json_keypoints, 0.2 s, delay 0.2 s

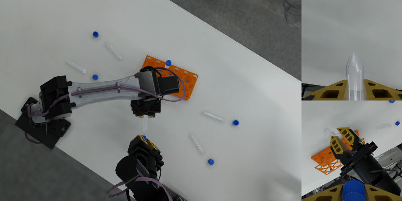R 153 -62 241, 49 42 -77, 0 88 48, 20. L 223 -21 87, -39 -23 -89, 51 -86 0, 13. Camera 211 -50 971, 8 5 -100, 55 -84 0
{"right": {"points": [94.4, -112.1, 332.6, 152.7, -79.5, 230.9, 152.9, -44.4, 250.2]}, "left": {"points": [269.7, 6.8, 194.1, 231.9, -34.8, 86.8, 215.0, -6.5, 86.8]}}

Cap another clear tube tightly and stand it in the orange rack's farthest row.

{"right": {"points": [99.4, -101.3, 315.5, 157.9, -69.2, 214.8, 157.9, -44.0, 226.7]}, "left": {"points": [266.3, 29.1, 226.1, 216.5, -26.7, 131.8, 204.3, -10.9, 130.9]}}
